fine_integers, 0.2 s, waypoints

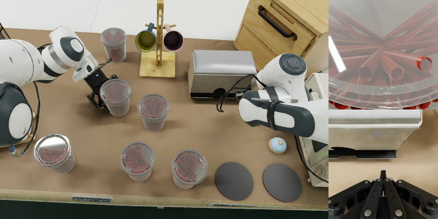R 546 -320 69, 30 1 -95, 4 -100 0, 0. L 538 188 12, -42 -57 -71, -80 60 -1, 83. Camera 2 6 857, 53 -1 -85, 3 -100 4
54645,-31985,6947,-30956,-617,-4781,38,53781,18818,1200,10728,-21523,4516,8319

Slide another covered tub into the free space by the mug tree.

54672,-31981,6936,-30956,-625,-4799,0,55532,20310,1058,10700,-21505,4491,4297
